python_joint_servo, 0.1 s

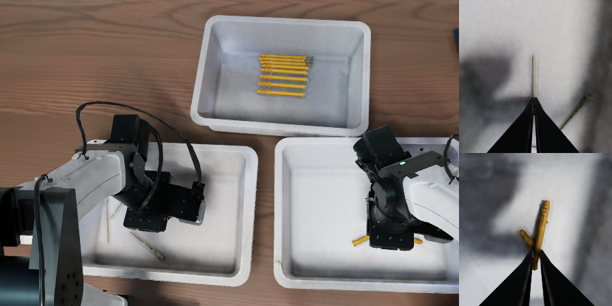R joints 25 92 42 -42 0 117, 207 -157 23, -2 -2 -100, -100 5 2, 12. L joints 0 92 37 -36 9 97, 216 226 17, -2 -17 -99, -100 10 0, 2. Camera -5 10 873, 37 12 -92, 8 -99 -10
right.servo_j([0.439, 1.602, 0.734, -0.730, 0.009, 2.038])
right.gripper.move(0.012)
left.servo_j([0.004, 1.613, 0.653, -0.635, 0.166, 1.699])
left.gripper.move(0.002)

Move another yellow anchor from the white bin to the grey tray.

right.gripper.move(0.009)
left.servo_j([0.001, 1.607, 0.646, -0.642, 0.162, 1.696])
left.gripper.move(0.000)
